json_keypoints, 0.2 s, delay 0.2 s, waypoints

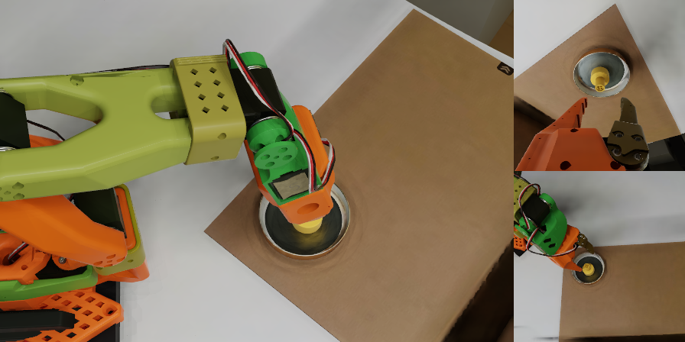R 174 40 62, 26 5 -96, -19 98 0, 35. Camera 119 -178 536, 3 45 -89, 100 -8 -1
{"arm": {"points": [142.6, 34.4, 177.9, 179.0, 13.0, 62.2, 168.4, 67.3, 62.1]}}

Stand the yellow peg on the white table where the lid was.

{"arm": {"points": [143.1, 34.1, 160.6, 179.9, 12.4, 44.9, 168.2, 68.1, 44.7]}}
